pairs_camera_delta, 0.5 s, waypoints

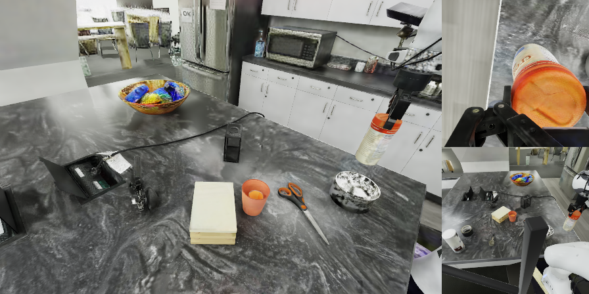R 527 -77 673, -4 82 58, -55 46 -70, 75. Camera 496, 4 -82 -57

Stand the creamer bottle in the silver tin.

position x=-101 y=+40 z=-133 rotation rx=-0.1 ry=+0.0 rz=+0.2 grip=-40
